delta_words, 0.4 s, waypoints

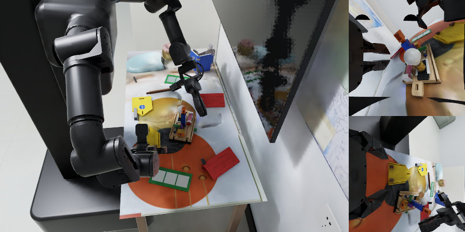R -120 983 759, -4 71 71, 100 0 5, 108. L 140 924 928, 32 51 -80, 47 65 60, 22. Camera 1032, 0 71 70, 100 0 0

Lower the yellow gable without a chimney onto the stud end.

R left 7 down 13 away 27 tipleft 1 close 1 L tipaway 0 open 1
